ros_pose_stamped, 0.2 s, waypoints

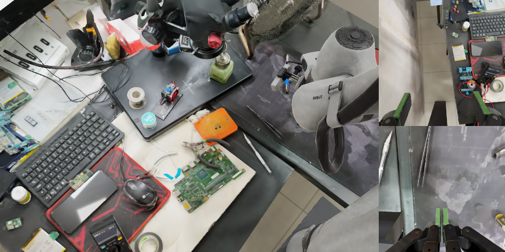R 236 -550 70, 0 0 -100, 20 -98 0, 6. L 347 236 387, 47 3 -88, 0 -100 -3, 91. Camera 136 -3 958, 31 -32 -89, -72 -70 0
right_pose: {position: {x: 0.2365, y: -0.5496, z: 0.0701}, orientation: {x: 0.995, y: 0.102, z: 0.000, w: 0.002}}
right_gripper: {position: 0.0058}
left_pose: {position: {x: 0.3470, y: 0.2360, z: 0.3872}, orientation: {x: -0.970, y: 0.005, z: -0.244, w: 0.015}}
left_gripper: {position: 0.0908}

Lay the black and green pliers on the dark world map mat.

right_pose: {position: {x: 0.2584, y: -0.5224, z: 0.0693}, orientation: {x: 0.994, y: 0.111, z: 0.001, w: 0.001}}
right_gripper: {position: 0.0120}
